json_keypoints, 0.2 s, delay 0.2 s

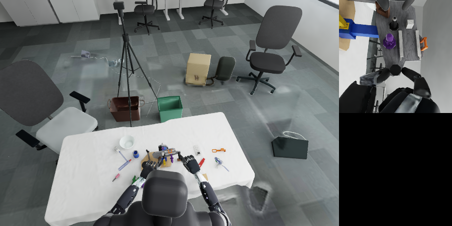R 393 -120 171, 82 58 2, -7 7 99, 21, tips 17 19 127, 21 71 146, 6 38 86, -11 34 83, -29 33 81. L 373 7 161, 79 -61 2, -3 0 100, 24, tips -34 11 128, -33 68 144, -11 34 84, 6 36 82, 22 39 80. Camera -67 -34 1186, 63 -3 -78, -5 -100 0
{"right": {"points": [295.0, -189.1, 168.3, 394.5, -121.4, 150.2, 391.5, -118.5, 191.1], "thumb": [16.8, 19.0, 127.2], "index": [20.9, 70.8, 146.2], "middle": [5.8, 38.4, 86.3], "ring": [-11.3, 34.3, 82.8], "little": [-28.6, 32.7, 80.8]}, "left": {"points": [278.6, 80.5, 158.0, 372.8, 7.1, 182.8, 374.1, 7.1, 138.9], "thumb": [-34.2, 10.8, 128.5], "index": [-32.9, 67.7, 144.4], "middle": [-11.5, 34.4, 84.4], "ring": [6.1, 36.2, 82.3], "little": [22.0, 38.5, 79.6]}}

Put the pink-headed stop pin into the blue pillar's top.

{"right": {"points": [295.0, -189.2, 168.1, 394.8, -121.6, 146.8, 391.2, -118.3, 194.4], "thumb": [16.7, 19.5, 127.2], "index": [20.9, 70.3, 146.1]}, "left": {"points": [261.2, 119.2, 175.2, 371.3, 63.3, 174.3, 354.8, 62.3, 118.2], "thumb": [-34.3, 8.3, 128.5], "index": [-33.7, 70.4, 144.7]}}
